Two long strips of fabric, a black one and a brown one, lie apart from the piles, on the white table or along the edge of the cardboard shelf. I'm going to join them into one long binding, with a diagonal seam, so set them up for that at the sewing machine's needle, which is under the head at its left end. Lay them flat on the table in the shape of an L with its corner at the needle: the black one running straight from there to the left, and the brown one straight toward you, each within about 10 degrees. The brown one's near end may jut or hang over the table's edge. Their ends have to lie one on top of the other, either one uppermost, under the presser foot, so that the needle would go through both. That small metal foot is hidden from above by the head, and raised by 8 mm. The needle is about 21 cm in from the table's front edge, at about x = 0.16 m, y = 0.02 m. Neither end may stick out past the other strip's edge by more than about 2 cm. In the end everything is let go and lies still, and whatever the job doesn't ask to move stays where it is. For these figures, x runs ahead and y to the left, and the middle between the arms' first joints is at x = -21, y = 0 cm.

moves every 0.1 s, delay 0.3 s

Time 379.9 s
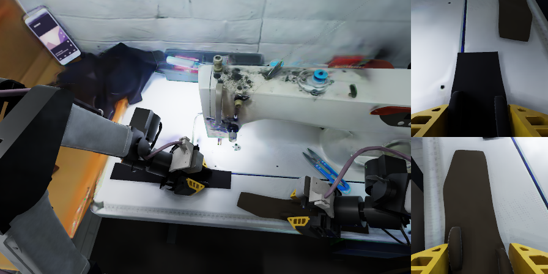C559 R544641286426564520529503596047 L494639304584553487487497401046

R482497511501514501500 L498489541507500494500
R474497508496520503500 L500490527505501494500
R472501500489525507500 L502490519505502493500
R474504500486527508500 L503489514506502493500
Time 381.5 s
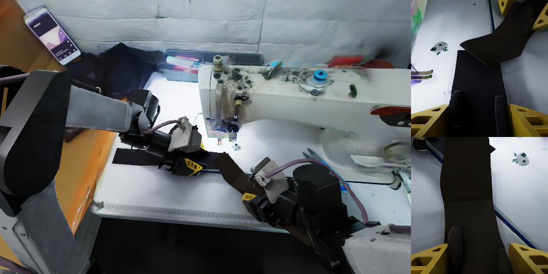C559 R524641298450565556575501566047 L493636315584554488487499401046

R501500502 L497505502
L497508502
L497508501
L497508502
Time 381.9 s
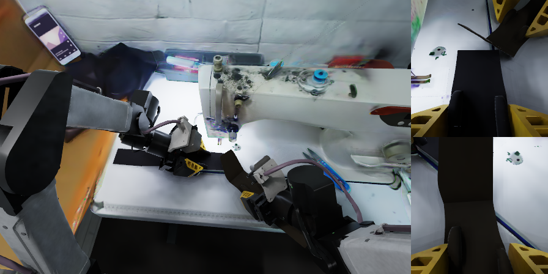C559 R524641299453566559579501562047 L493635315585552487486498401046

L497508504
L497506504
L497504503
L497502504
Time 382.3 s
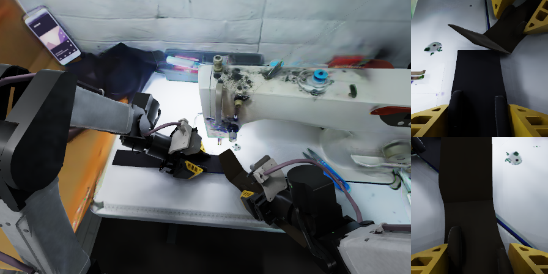C559 R524641299453566559579501562047 L493637314584552486486497401046

L497502504
L497502504
L497502504
L498502503
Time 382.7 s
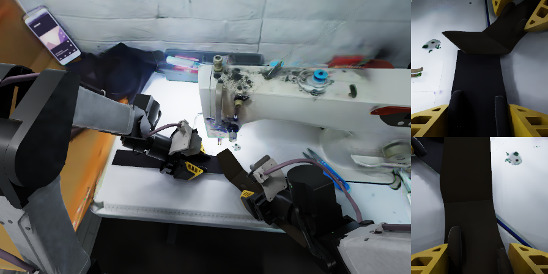C559 R524641299453566559579501562047 L493638314584552486486496401046

L498502502
L499502501
hold
hold
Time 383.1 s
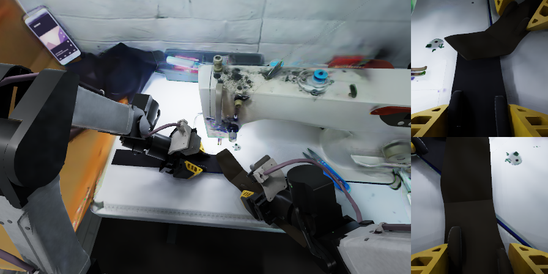C559 R524641299453566559579501562047 L493638315585552487487498401046

hold
hold
hold
hold
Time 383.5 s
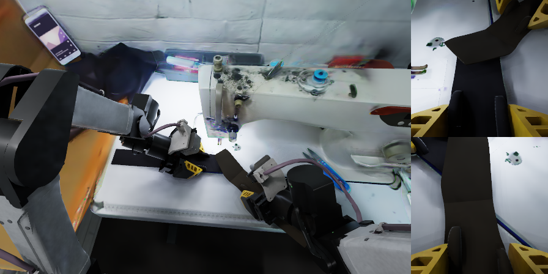C559 R524641299453566559579501562047 L493639315584552488487498401046

hold
hold
R500499500 L500502500500500501500
R500498500 L500504500500500502500
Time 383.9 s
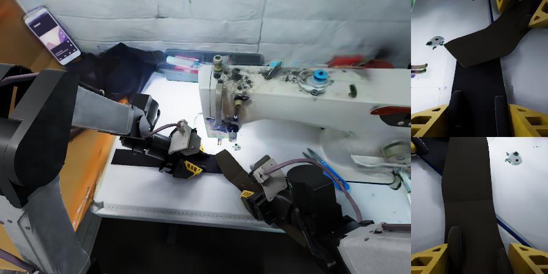C559 R524641299453566559579501562047 L493639315584553488487498401046

R500498500 L500504500
R500498501 L500502499
R500498501 L500502499
R500498500 L500502499
L500502499
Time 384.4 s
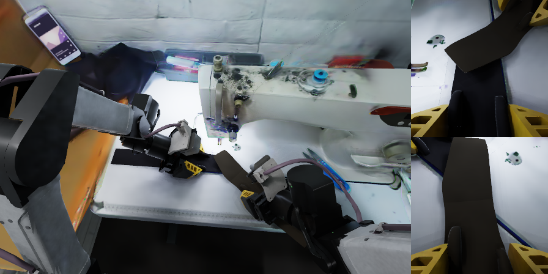C559 R524641299453566559579501562047 L492639315584553488487498401046

L500502499
R500498500 L500502499
R500498501 L500502499
L500502499
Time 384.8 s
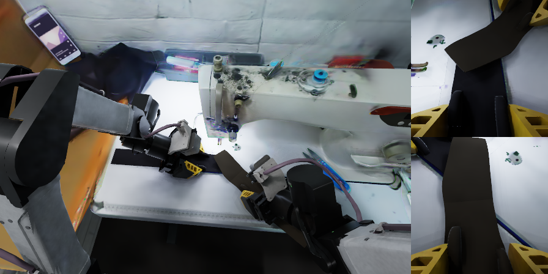C559 R524641299453566559579501562047 L492639315584553488487498401046

L500502499
L500502499
L500502499
hold
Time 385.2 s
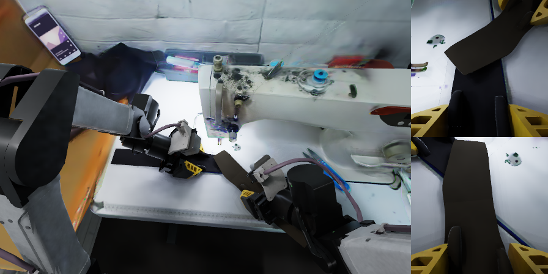C559 R524640299453566559579501562047 L492639315584553488487498401046

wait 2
R499500500499501500500 L499502500
R498500500498502499500 L499502501
R497499501497504498500 L500501503
R496498501497505498500 L500501503
R496497502497506498500 L500501505
R497498502497506498500 L500501506
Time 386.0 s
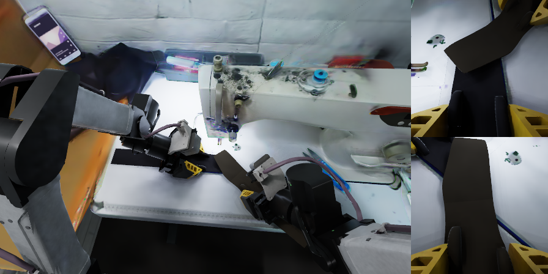C559 R524641299454567558579502561047 L492639315584553488487498401046

R497498503497506498500 L500501507
R497498503497505498500 L500501507
R498498502499504499500 L500501506
L500501505
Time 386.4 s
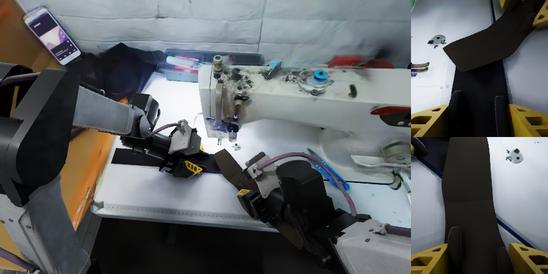C559 R523640299458571557581502558047 L493639316584553488487498401046

L500501504
L500501504
L500501503
L500500502
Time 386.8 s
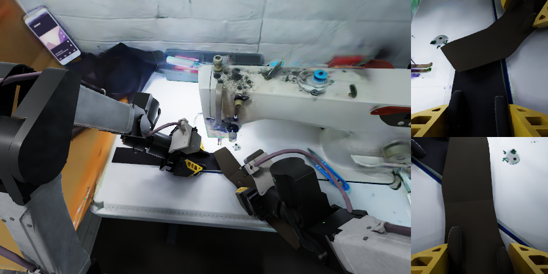C559 R522640300462572557584501555047 L493639317584553488487499401046

hold
hold
hold
L500500506
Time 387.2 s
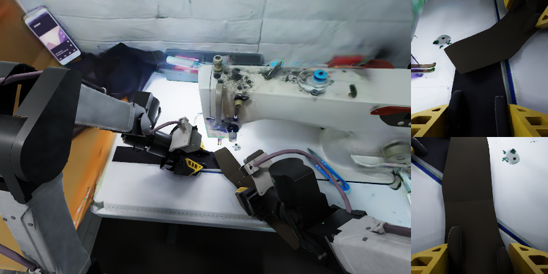C559 R522640300462573557584501554047 L493639317584553488487499401046

L500500511
L500500510
L500501509
L500501508
L500500509
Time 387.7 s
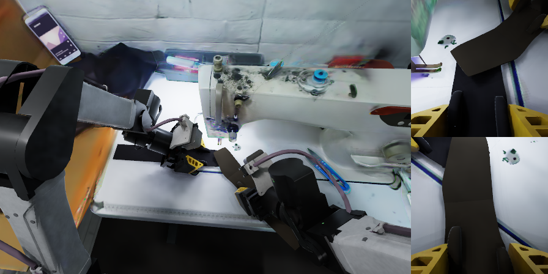C559 R522640300462572557584501554047 L493639319584553488487498401046

L499501507
L499501507
L499501508
L499501506
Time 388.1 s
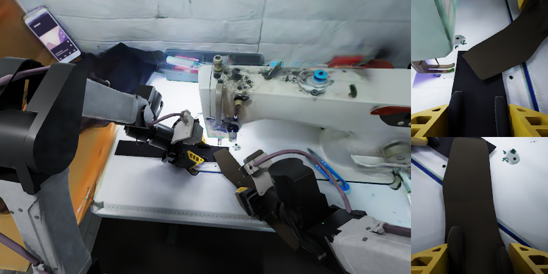C559 R522640300462572557584501554047 L494639322584554488487498401046

L498501503
L498501501
L498501500
L498501500
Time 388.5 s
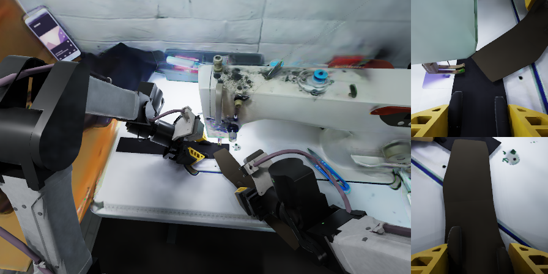C559 R522639300462572558584501554047 L494639324583554488487498401046

L498501500
L498501500
L498501500
L498501500
L498501500
L498501500
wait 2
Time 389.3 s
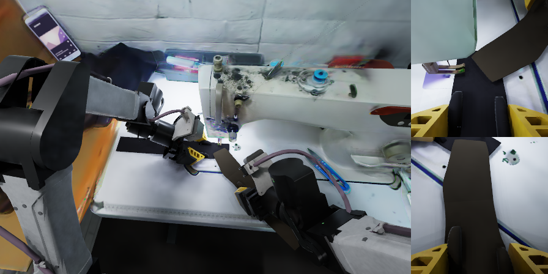C559 R522639300462572558584501554047 L494639324584554488487498401046

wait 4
R500501500501500501500 L498501500500500502500
R500501500502500502500 L498501500501500504500
R500504498502501502500 L497501500501500505500
R501508496501502502500 L497501501501500505500
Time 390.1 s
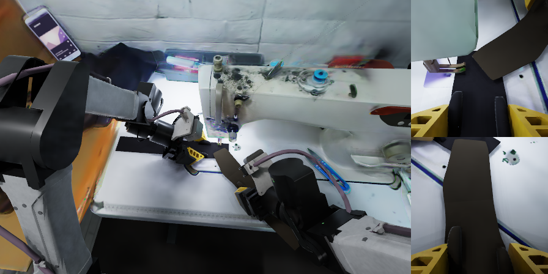C559 R522639300462572558584501554047 L494639325584553488487499401046

R500510496501503501500 L497501501501500505500
R501512496500505501500 L497501502501500505500
R500511498499507500500 L498501504501499505500
R500511500498509499500 L498501505501499504500
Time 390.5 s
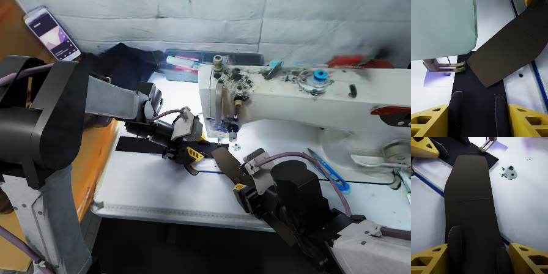C559 R520637301459566563584501554047 L493639325584554488486499401046

R499509503498513499500 L499501507501499504500
R497506507498516499500 L499501510501499504500
R494502513500519500500 L499501511501499504500
R491499518501522500500 L500500511
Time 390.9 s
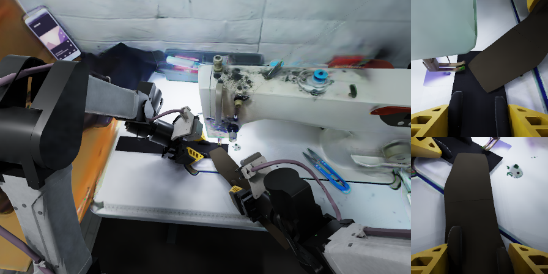C559 R518639300460565565586501551047 L493639325583554488486499401046

R491500519501525500500 L501500511
R491500518501528500500 L501501511
R490499519502530501500 L501501511
R491499518502530501500 L501501510
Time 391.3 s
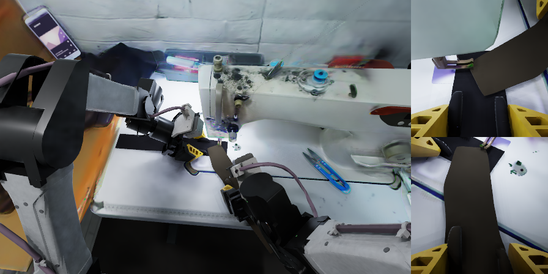C559 R514641301470566569592500539047 L493639327582556488487499401046

R497499515502524501500 L501501508
R498499513503522501500 L501500506
R498499512503520501500 L502501505
R494499512503518501500 L502501506
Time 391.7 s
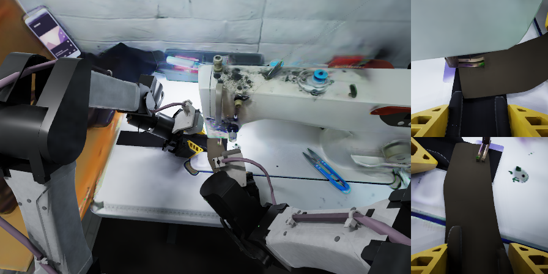C559 R508641305488567573599499517047 L493639330581557489487499401046

R495499511503517501500 L502501505
R498499509503512501500 L501501504
R498499508503511501500 L501501503
R498500507502512499500 L501501503
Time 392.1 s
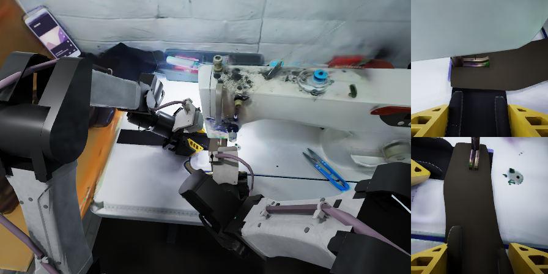C559 R506641307500567574600499501047 L493639331581557489487499401046

R494500508502512499500 L502501503
R494499508503511500500 L501501503
R497499507503509500500 L501501501
R500500506503506500500
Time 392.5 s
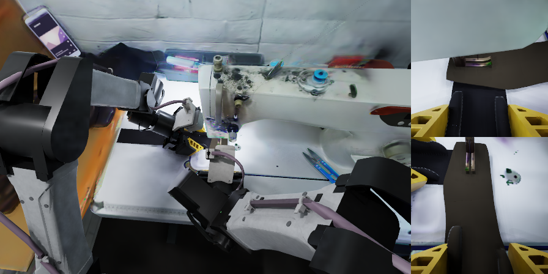C559 R505641308507567574600499491047 L493639331581557489487499401046

R501500506502504499500
R502501505502503499500
R501501505502503498500
R501501505502503498500
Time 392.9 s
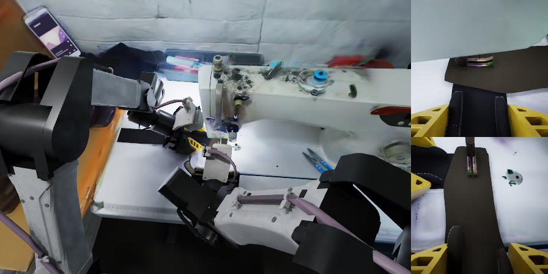C559 R503640308511566574599500485047 L493639332581557489487499401046

R501500504501502499500
R502499502
hold
hold
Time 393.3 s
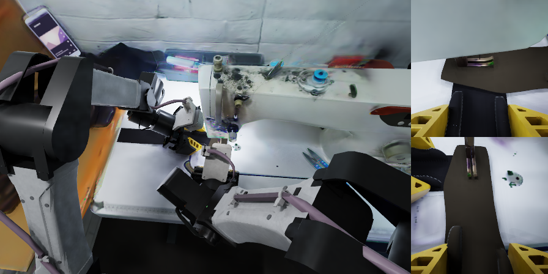C559 R503641309512565575599500484047 L493639332581557489487499401046

hold
hold
hold
R500500500500500500540 L501501500499500500540
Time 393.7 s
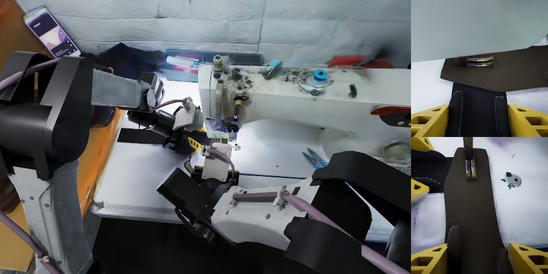C559 R503641309513565575599499483047 L493639332581557489487499401046

R500500500500500500540 L501501500499500500540
R500500500500500500519 L501501500499500500521
hold
hold
hold
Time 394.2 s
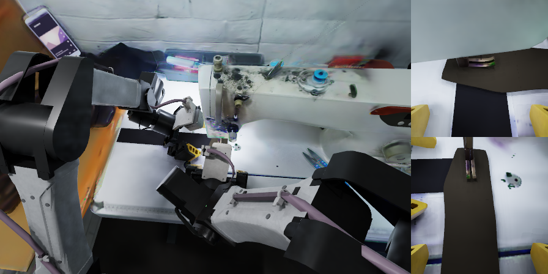C559 R503640309513565575599499483086 L493639332581557489487499401084

hold
R499495498500500500506 L498495498499500500506
R499489495500500500506 L496490497499500500506
R498480491501500501505 L491482497500500500506
R495472487 L486474496
R496463484502499504500 L478464495503500500500
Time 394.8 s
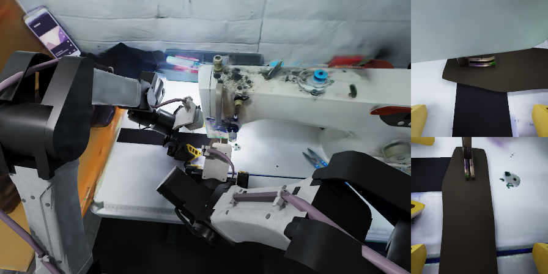C559 R503641309514565574599498483089 L493639332581557489487499401088

R500458483502500505500 L474456496506500500500
R511459485501501506500 L471451501510501500500
R519464486500501507500 L471446505514503499500
R523474487499500506500 L477447509517504498500
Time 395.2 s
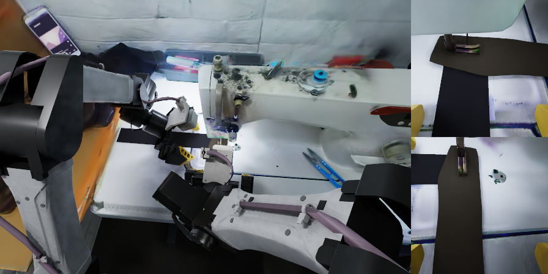C559 R505635304517567572598493483093 L487638328578561484489488401093

R531484484496500503500 L476449511518504499500
R538490484493499501500 L474450508517504499500
R539490484493499502500 L473451508516504500500
R526494488495498502500 L484457510517504498500
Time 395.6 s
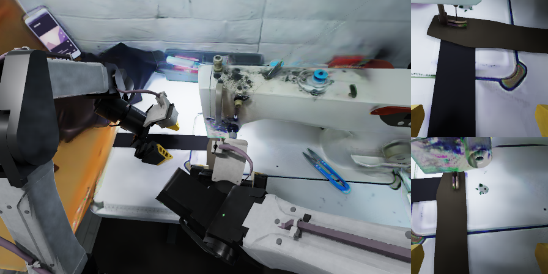C559 R509623301514566574598499483093 L475632326573566482491484402093

R521498488494497501500 L488460510517504498500
R521502487493496499500 L490461507514503498500
R523501487493496499500 L488460508514502498500
R519499489495496500500 L490461510515502497500
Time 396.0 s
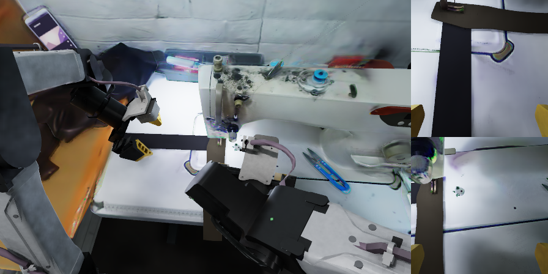C559 R520616297513569571598501480093 L464626325568571483490486402093

R516501490495496499500 L494462509514502497500
R513504490495497499500 L498464508514502496500
R512506491495497499500 L500465508514501496500
R511506491495497499500 L500465508513501495500
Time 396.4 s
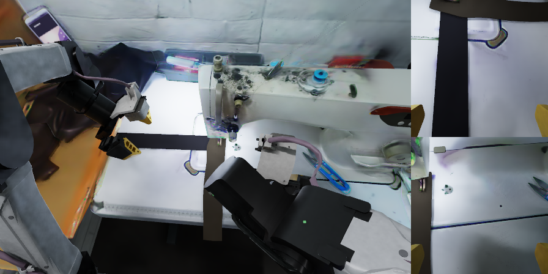C559 R526613295513572569598501480093 L458623325565574482489486402093

R511505491496497499500 L500465508513501495500
R511505491496497499500 L500466509513501495500
R511506492496497499500 L502467509513501496500
R508507493496497499500 L504468509513500495500
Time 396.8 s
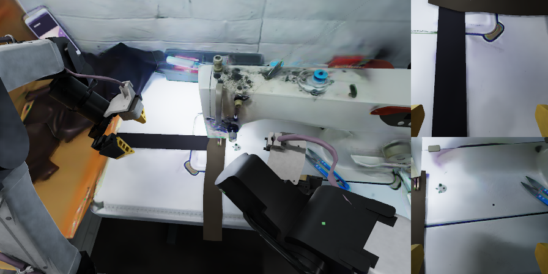C559 R529612294513573567598501480093 L455621324563575482488486402093

R505508493496497499500 L507469508513500495500
R504509493496497499500 L508469508512500494500
R504509494497497499500 L509469508512500494500
R504508494497497499500 L509470508512500494500
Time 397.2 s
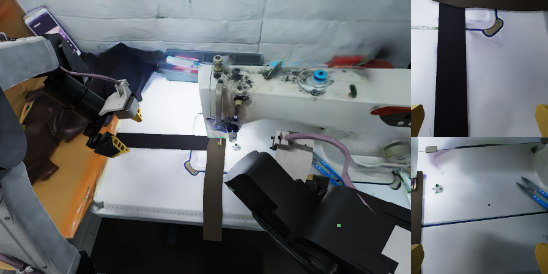C559 R531611294513573567598501480093 L453620325562576482488487402093

R504508494497497499500 L509470508512500494500
R502506496498498500500 L509472507511500494500
R501504497 L508479506508500494500
R500502499 L507488504504500494500
